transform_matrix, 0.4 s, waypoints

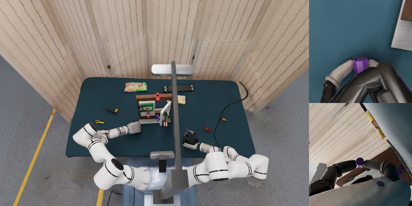R 332 -211 76, 97 19 12, -2 62 -78, 13, tips 14 97 114, 5 114 148, -8 78 94, -25 82 77, -43 76 77. L 386 190 10, 11 13 -99, 19 -98 -10, 22, tips 18 96 115, 44 116 141, 34 75 79, 51 74 70, 61 80 51. Camera -129 49 1255, 51 -2 -86, -2 -100 0
right matrix: 0.226 -0.024 0.974 0.332 -0.761 0.620 0.192 -0.211 -0.608 -0.785 0.122 0.076; gripper: 0.013; thumb: 0.014 0.097 0.114; index: 0.005 0.114 0.148; middle: -0.008 0.078 0.094; ring: -0.025 0.082 0.077; little: -0.043 0.076 0.077
left matrix: 0.975 0.192 0.110 0.386 0.178 -0.976 0.126 0.190 0.131 -0.103 -0.986 0.010; gripper: 0.022; thumb: 0.018 0.096 0.115; index: 0.044 0.116 0.141; middle: 0.034 0.075 0.079; ring: 0.051 0.074 0.070; little: 0.061 0.080 0.051

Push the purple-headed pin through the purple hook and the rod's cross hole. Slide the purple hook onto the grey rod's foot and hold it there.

right matrix: 0.329 -0.053 0.943 0.340 -0.781 0.547 0.303 -0.201 -0.532 -0.836 0.139 0.078; gripper: 0.000; thumb: 0.014 0.096 0.114
left matrix: 0.971 0.226 0.074 0.384 0.220 -0.972 0.083 0.184 0.091 -0.064 -0.994 0.034; gripper: 0.000
